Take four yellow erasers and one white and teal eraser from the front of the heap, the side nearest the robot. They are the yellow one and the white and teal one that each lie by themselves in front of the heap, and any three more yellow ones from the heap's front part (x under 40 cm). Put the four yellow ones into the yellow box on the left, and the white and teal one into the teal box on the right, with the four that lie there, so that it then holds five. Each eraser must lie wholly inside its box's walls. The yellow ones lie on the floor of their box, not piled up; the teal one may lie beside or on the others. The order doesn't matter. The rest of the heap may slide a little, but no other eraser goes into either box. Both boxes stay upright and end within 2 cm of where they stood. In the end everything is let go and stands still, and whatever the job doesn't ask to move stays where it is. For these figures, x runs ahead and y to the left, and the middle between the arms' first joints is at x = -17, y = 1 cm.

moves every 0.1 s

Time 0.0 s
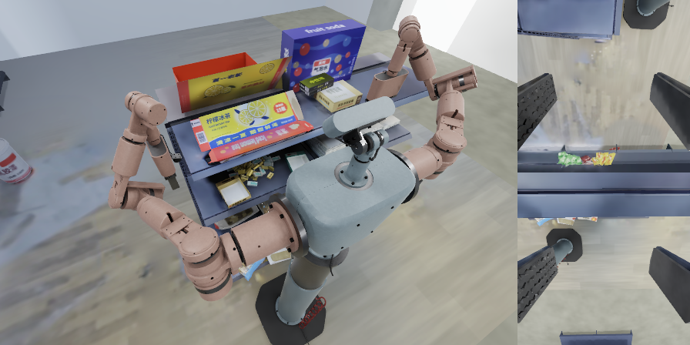C549 R629659478501600503590498544082e680625469 L420674395502600499550498413082e400644354

R499504496499500506500
R496507492498498512500
R497513483495498518500
R497518474492499522500e565512458
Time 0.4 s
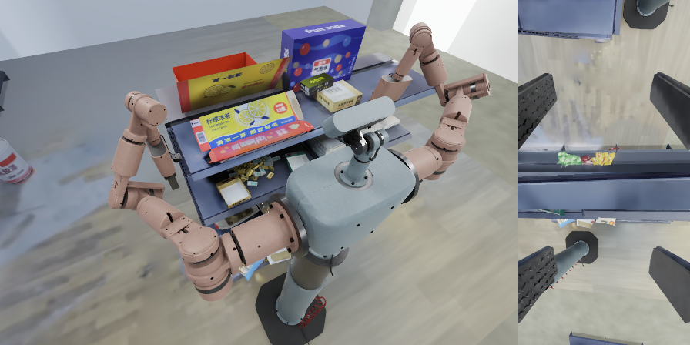C549 R627663473480598498587519546082e692628462 L420674395502600499550498413082e400644354

R496525465488499521500e566509449
R495531460484498519500
R488539460482497517500
R483545461481497516500
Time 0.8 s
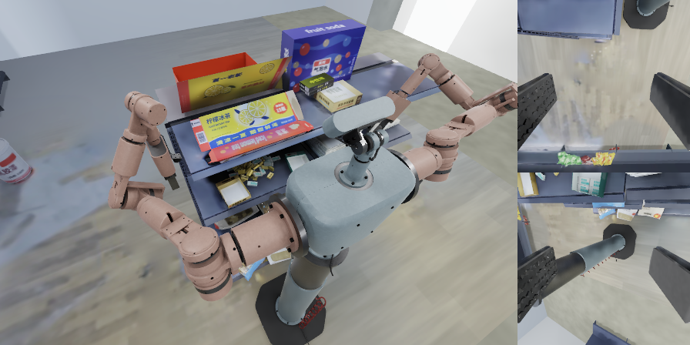C549 R623676459454586477574552542082e713631443 L420674395502600499550498413082e400644354

R476548465483495516500
R471549470485494516500
R462547474491494516500
R456544478495494517500
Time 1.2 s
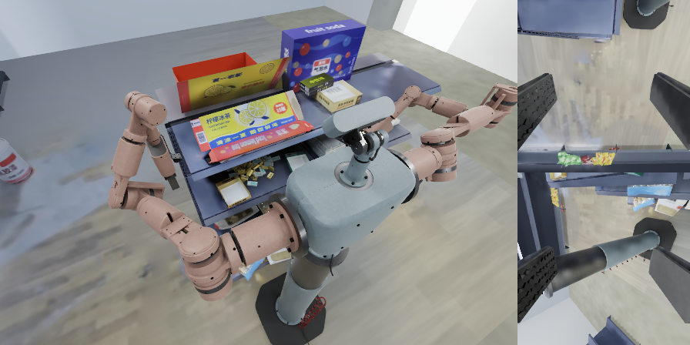C549 R610695449438568461555573540082e715635439 L420674395502600499550498413082e400644354

R450538481500493517500
R445533484503494517500
R440526487507495517500
R438522490510496516500e476532519
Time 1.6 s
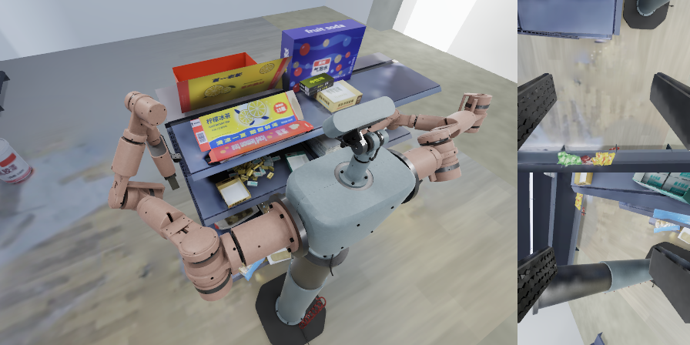C549 R587708445426555461533579551082e708647445 L420674395502600499550498413082e400644354

R436517493513497515500e472531519
R434512496515497514500
R433509498518497514500
R433507498519497513500
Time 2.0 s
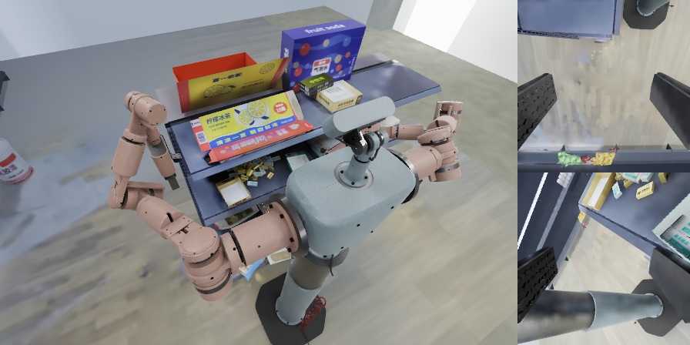C549 R561715446418549472517568571082e696660452 L420674395502600499550498413082e400644354

R436505500521498511500
R438504501522498510500
R442502502524497509500
R446502502524498508500
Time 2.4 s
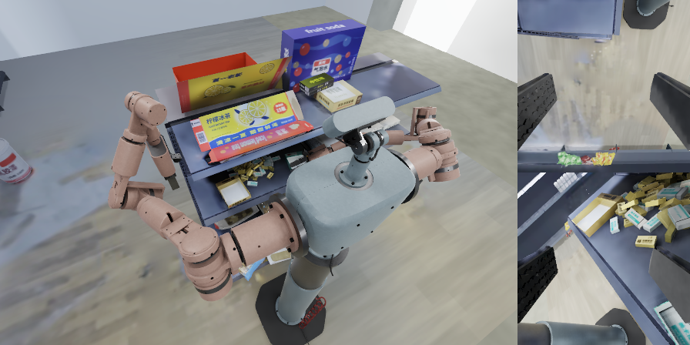C549 R538718449412546486508542590082e681670458 L420674395502600499550498413082e400644354

R449501502523498507500
R451502502523498507500
R453502503521499506500e460523500
R455503502518501505500e462534490
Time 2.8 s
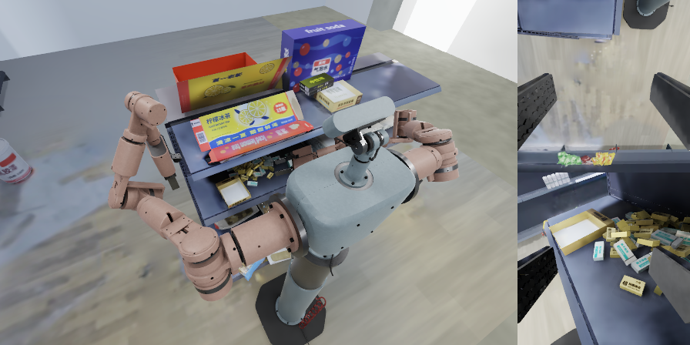C549 R520721452409542500506512599082e665678460 L420674395502600499550498413082e400644354

R455504504514504504500
R456506505510508502500
R459507506505512500500
R461508507502515499500
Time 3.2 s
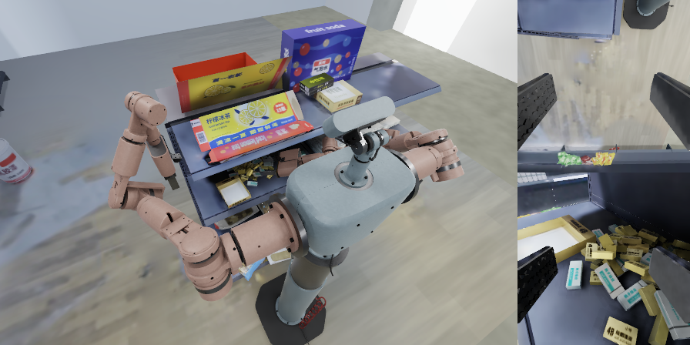C549 R504725458411541519520498598082e648696447 L420674395502600499550498413082e400644354

R466507506499518497500
R471506505496520496500
R479501500496515498500
R485498497497511499500
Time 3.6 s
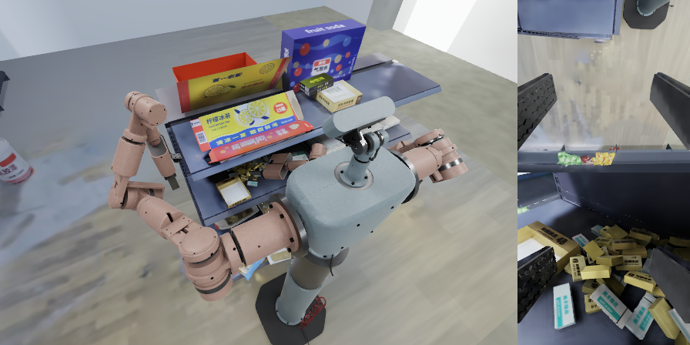C549 R494728461420546539543498590082e629708430 L420674395502600499550498413082e400644354

R490500498498506499500
R491502497
R495501498
R497499498e500498503
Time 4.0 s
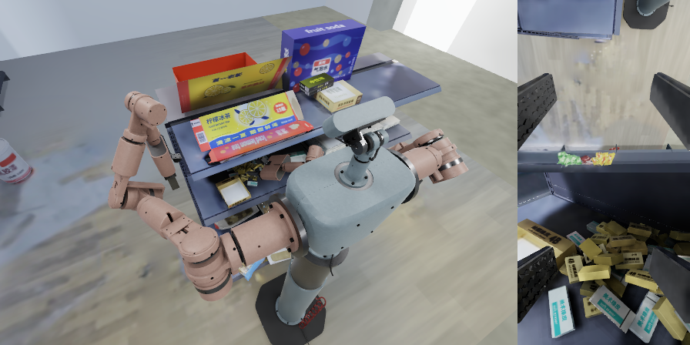C549 R493730461423548541546499589082e625709426 L420674395502600499550498413082e400644354

R498497498e500498503
R498496498
R498497497
R498498498
R499498498
R499499499
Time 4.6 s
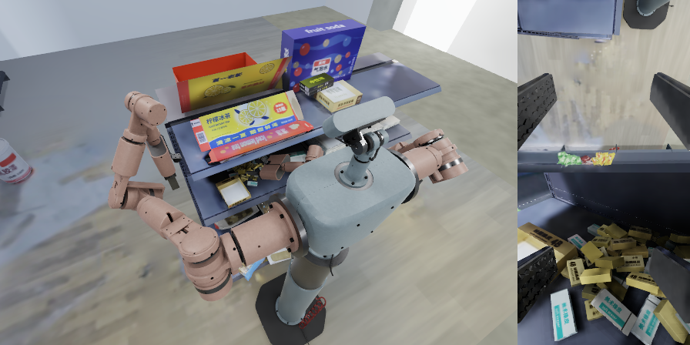C549 R492729461422547541546499589082e625709427 L420674395502600499550498413082e400644354

hold
hold
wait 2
R500506495507502499469
R499512490515504498469
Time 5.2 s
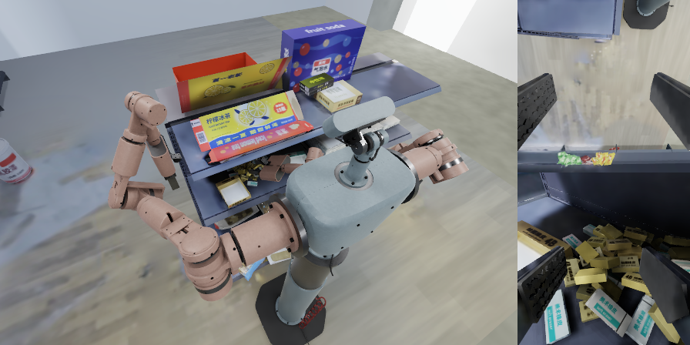C549 R493730461424545547548492587059e624710423 L420674395502600499550498413082e400644354

R494518491510503499486
R490521499
R491516504
R493511504
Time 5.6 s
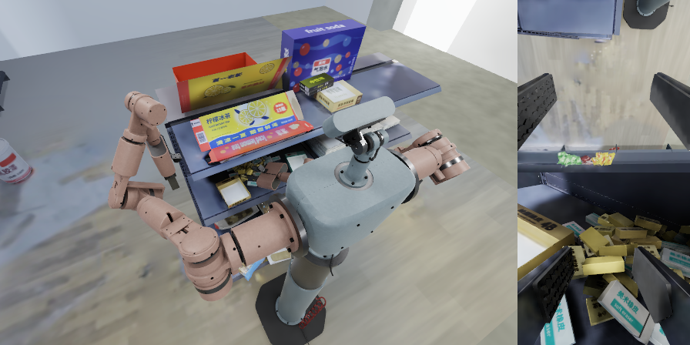C549 R489738460425543550549487586051e622712416 L420674395502600499550498413082e400644354

R496505502
hold
hold
hold
hold
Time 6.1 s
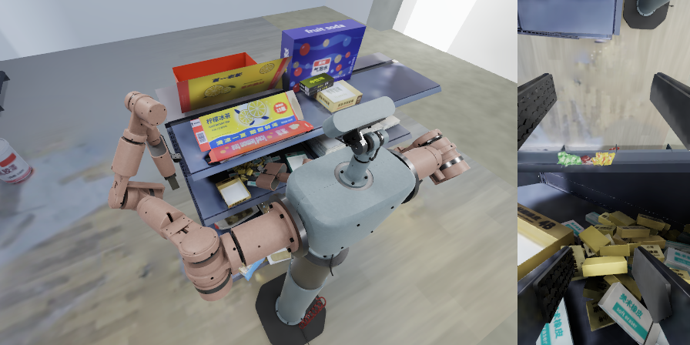C549 R489739460425543550549487586051e621712416 L420674395502600499550498413082e400644354

R500499500500500500478
R500500500500500500478
R500500500500500500491
R500500500500500500495
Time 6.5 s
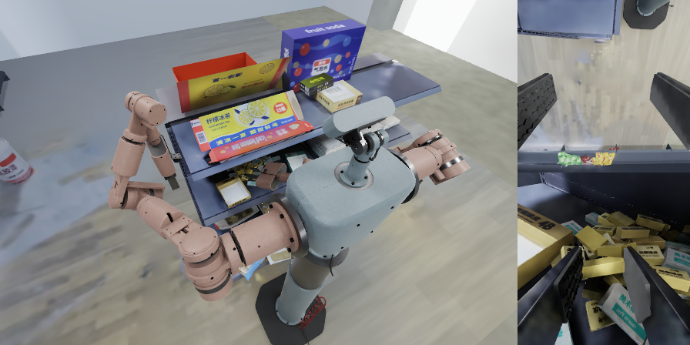C549 R489739460425543550549487586034e621712416 L420674395502600499550498413082e400644354

R500500500500500500495
hold
R502495499500500500506
R503490498
R506479496
R509470494
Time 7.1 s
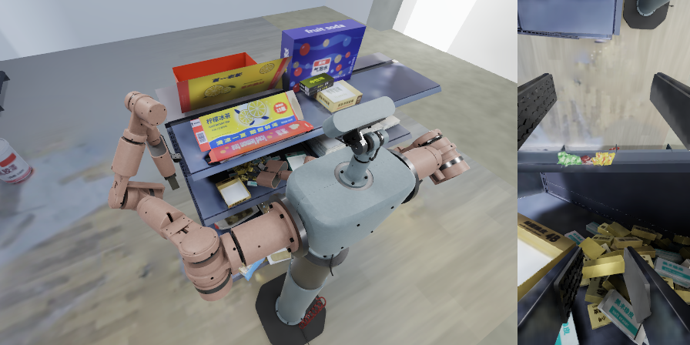C549 R490732459424542550550487586034e622712416 L420674395502600499550498413082e400644354

R506480497
R502494499
hold
hold
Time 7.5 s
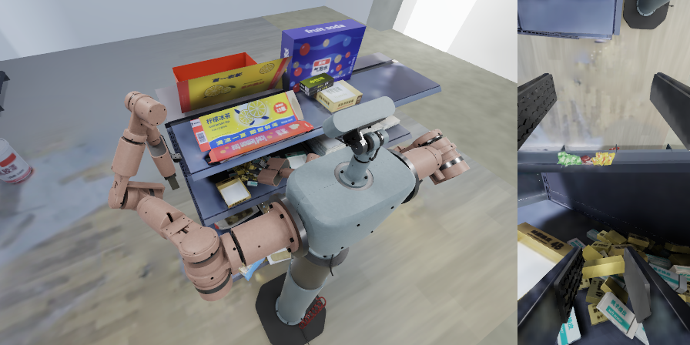C549 R491728458424542550550487586034e621712416 L420674395502600499550498413082e400644354

hold
R489501483496500500500
R478501465492500500500
R471499455490499500500
R471499455490499500500e470492484
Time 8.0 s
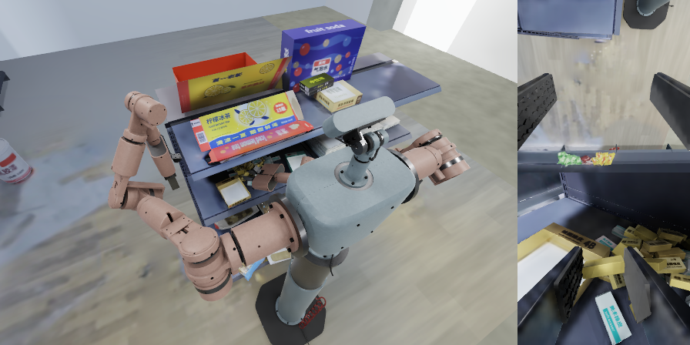C549 R483730445425548545550496587034e613711410 L420674395502600499550498413082e400644354

R472501455490500500500e471491486
R472501456491499500500
R472506458491499501500
R473511460491500501500
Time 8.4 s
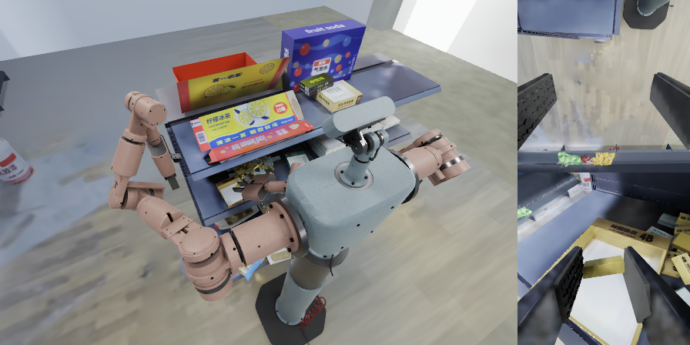C549 R472732429425553538550508586034e603708404 L420674395502600499550498413082e400644354

R482520476495500500500e486493496
R490527491e495496508
R496522501
R499513501
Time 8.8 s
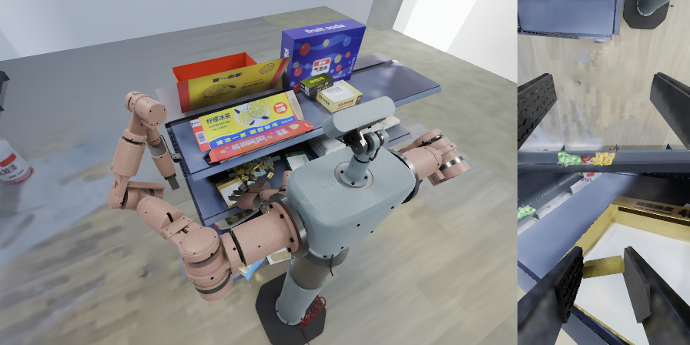C549 R468740424424554537549511586034e600706402 L420674395502600499550498413082e400644354

R500506499
hold
R500500500499500500514e500499505
R500500500499500500511e500499505
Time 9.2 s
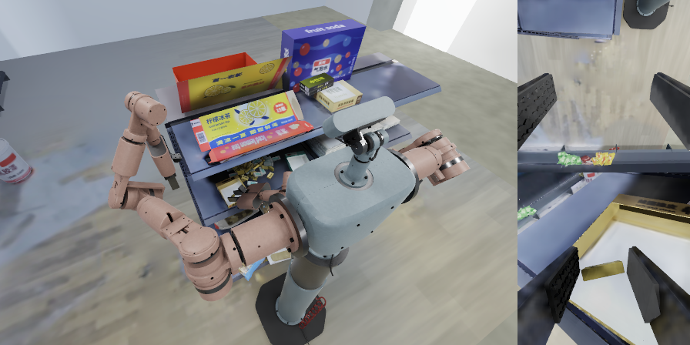C549 R468741424424554536549511586043e600706403 L420674395502600499550498413082e400644354

hold
hold
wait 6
R507486507505501504500
R514471514509503508500
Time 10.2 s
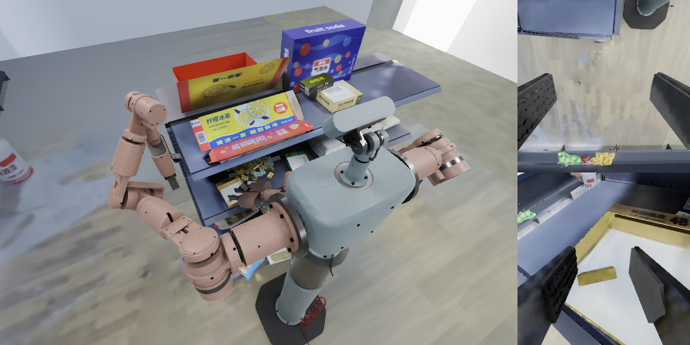C549 R469737426423549540550510586045e602707404 L420674395502600499550498413082e400644354

R522474524511505503500
R526480533511507496500e507501515
R528485539510508493512e501496521
R527488541510508492512
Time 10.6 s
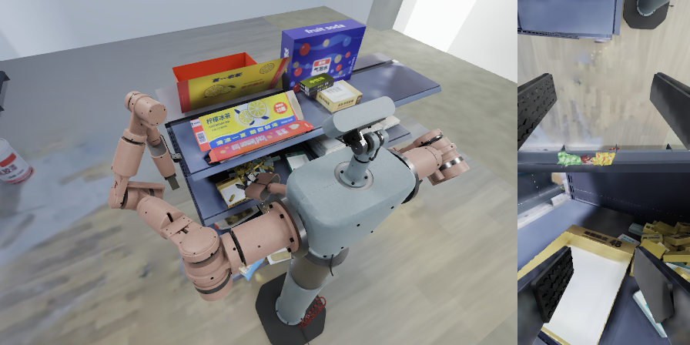C549 R480730439430546554558494581054e605708408 L420674395502600499550498413082e400644354

R528493541509508490517
R529494540508508489513
R529494541507508490515e497491524
R528495541507508490511e498490526
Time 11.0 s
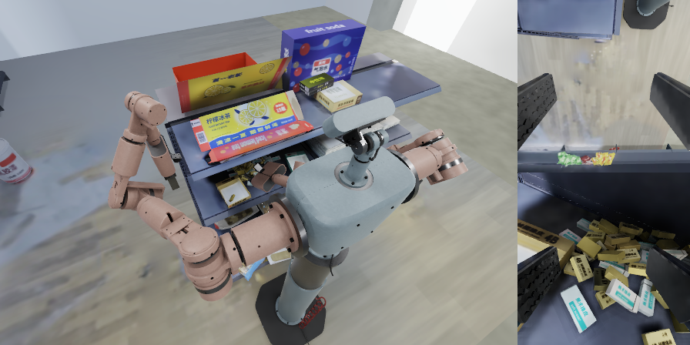C549 R493727456445549567565476572078e605705415 L420674395502600499550498413082e400644354

R526496540507507490506
R525498536506507491500
R513505523503504495500
R501510511e501496510
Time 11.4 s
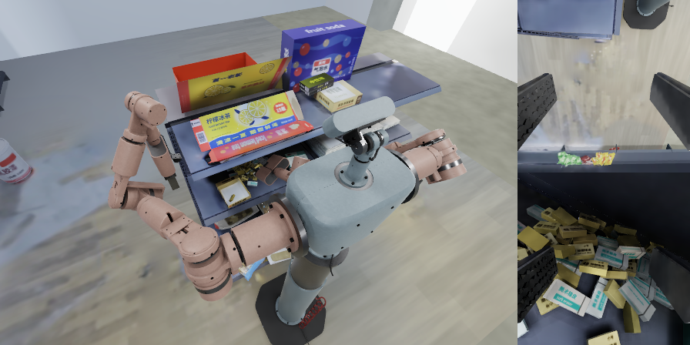C549 R500728468455550574567465565081e605703420 L420674395502600499550498413082e400644354

R498507504e500497508
R499501502
hold
hold
hold
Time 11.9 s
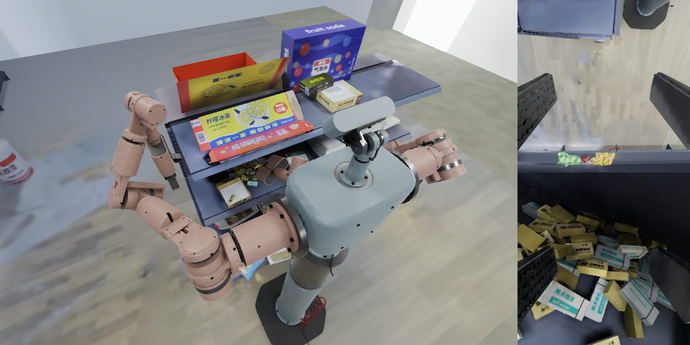C549 R500729469455550574567465565081e604702421 L420674395502600499550498413082e400644354

R498503500498506504467
R497507501496512508467
R494512501496511507486
R493515504497507505500
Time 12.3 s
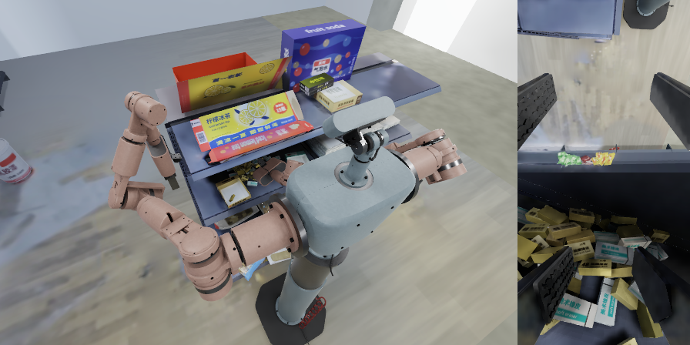C549 R499733470461549578578474557050e600702417 L420674395502600499550498413082e400644354

R494516507498503502500e494495503
R496516508e496494508
R496511508
R497509505
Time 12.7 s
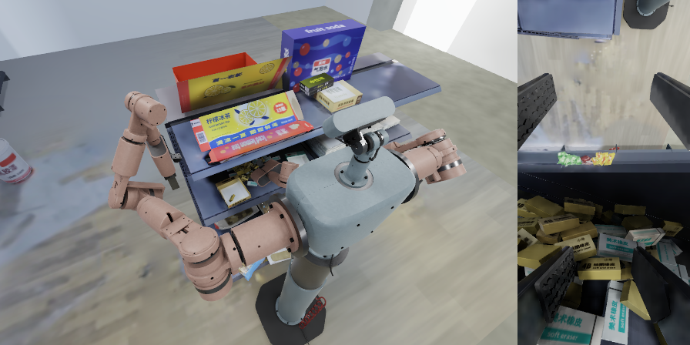C549 R497739473461550578579475555049e599701418 L420674395502600499550498413082e400644354

R499504502
hold
hold
hold
R501502500500501500494
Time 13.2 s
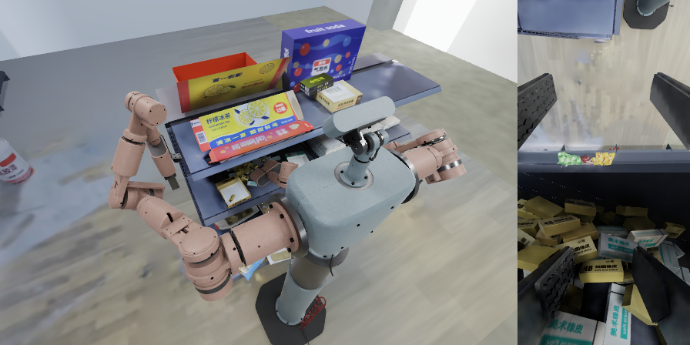C549 R496739474461549578579475555048e599700418 L420674395502600499550498413082e400644354

R501503500500500500494
R501502500500500500483
R500501500500500500485
R500500500500500500493
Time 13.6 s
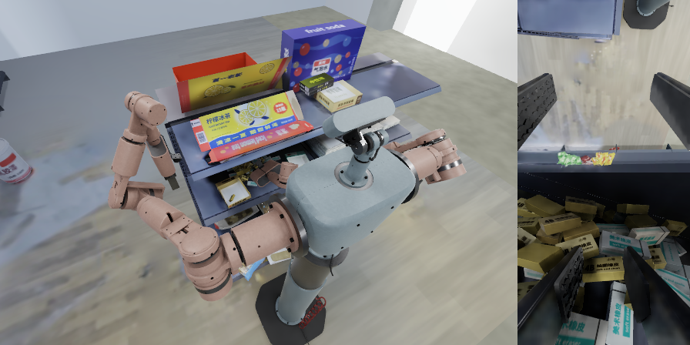C549 R496739473461549578580476555033e598701417 L420674395502600499550498413082e400644354

hold
hold
hold
R500495498500500500506
R501490497
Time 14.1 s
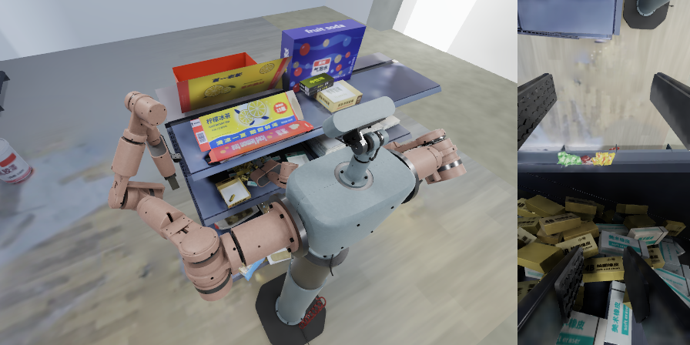C549 R497739473461550578580476555033e598700418 L420674395502600499550498413082e400644354

R503479494
R505470491
R503480494e499495510
R500494499e499495509
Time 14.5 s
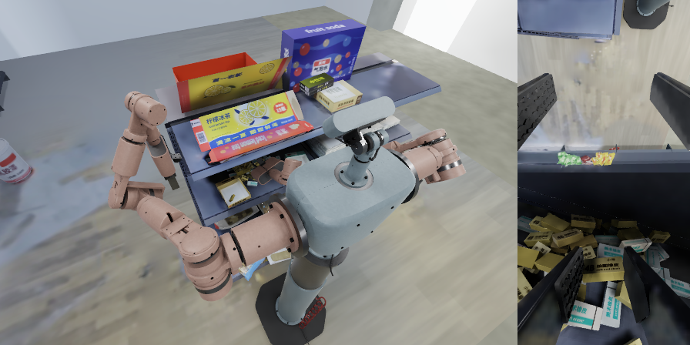C549 R498731470461550577580476556033e598700419 L420674395502600499550498413082e400644354

R500498502
hold
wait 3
R482500483498493503500
R464499467496486506500
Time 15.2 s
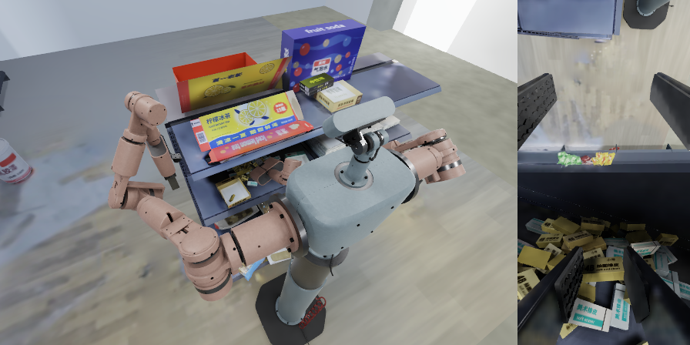C549 R493730466455550574577479561033e598699420 L420674395502600499550498413082e400644354

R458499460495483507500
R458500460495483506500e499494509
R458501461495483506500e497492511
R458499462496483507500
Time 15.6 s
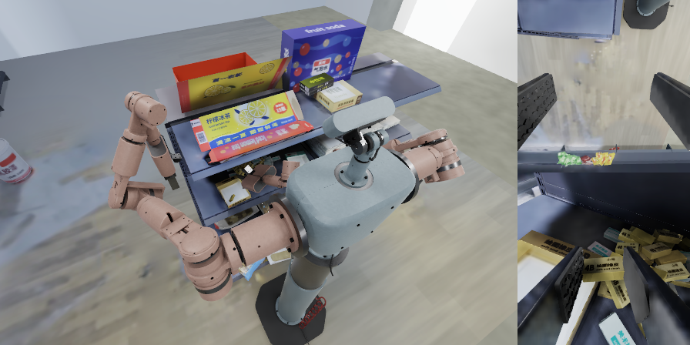C549 R475731449434550556560491579033e598698422 L420674395502600499550498413082e400644354

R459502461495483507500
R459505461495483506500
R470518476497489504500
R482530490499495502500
